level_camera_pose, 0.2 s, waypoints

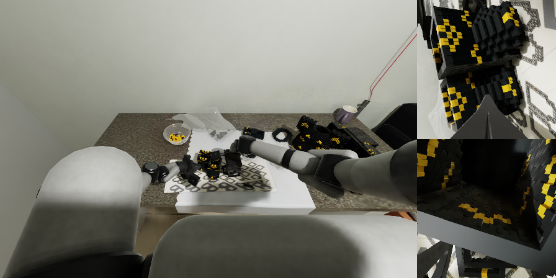R 104 653 430, -16 98 -9, -5 9 99, 74. L -52 622 425, 72 54 44, -38 84 -40, 0. Base. Camera 676, 0 71 70, 100 1 0
R526663358484598491495509599074 L487655356572554544462584460000 B500500500

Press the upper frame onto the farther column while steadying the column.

R526663358484598490495509599074 L487655356572554544462583460000
